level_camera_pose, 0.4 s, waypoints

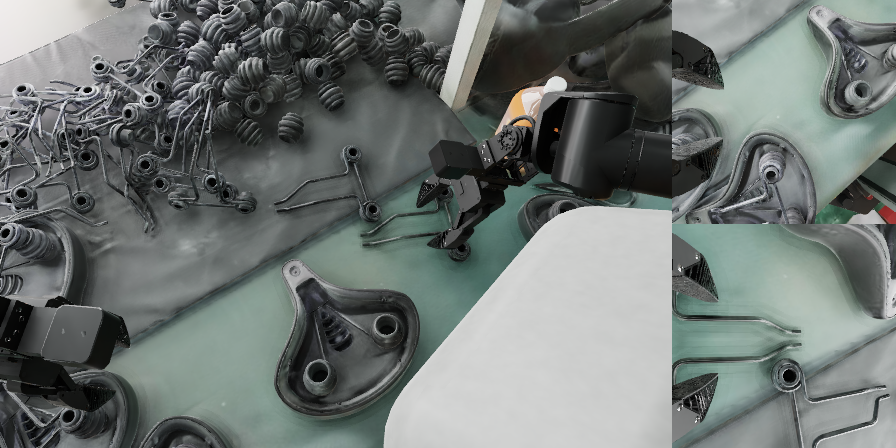R 157 842 379, -47 88 -9, -18 0 98, 71. L -267 644 100, 25 97 -4, -14 0 -99, 50. Camera 873, 0 91 41, 100 0 0
R539710345453588491482500598071 L433661275525597496486500401050

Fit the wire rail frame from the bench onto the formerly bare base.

R539711345452587492482500598004
